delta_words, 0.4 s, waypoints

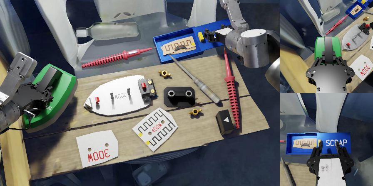R 225 1037 555, -19 77 62, 96 1 28, 42. L -243 928 332, 33 71 62, 89 0 -46, 22. Camera 1119, 0 95 33, 100 0 0

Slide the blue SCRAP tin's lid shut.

R left 5 down 20 away 5 ccw 1 close 42 L right 0 tipaway 0 close 22
